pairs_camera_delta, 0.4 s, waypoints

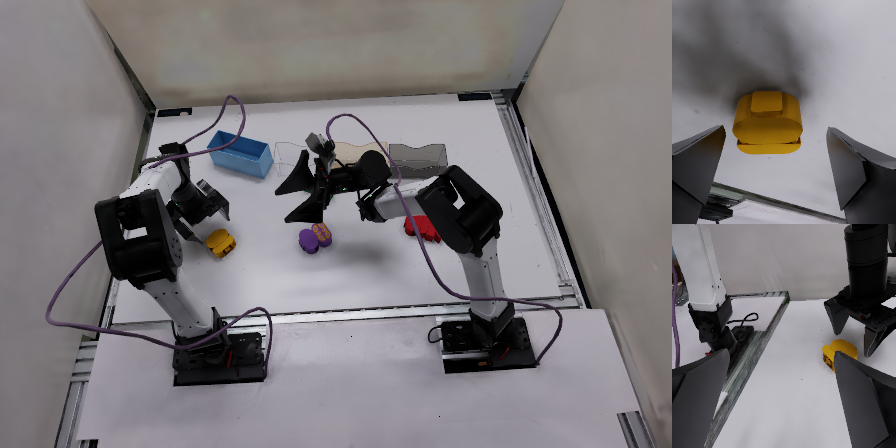R -109 -46 845, -94 19 -29, -34 -69 64, 85. L -323 8 1009, 0 41 91, 68 -67 30, 85. Camera 936, -2 -48 -88

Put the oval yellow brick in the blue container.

R: position x=+0 y=+0 z=+0 rotation rx=+0.1 ry=+0.0 rz=+0.0 | L: position x=+1 y=+20 z=+16 rotation rx=-3.7 ry=+0.4 rz=+0.0
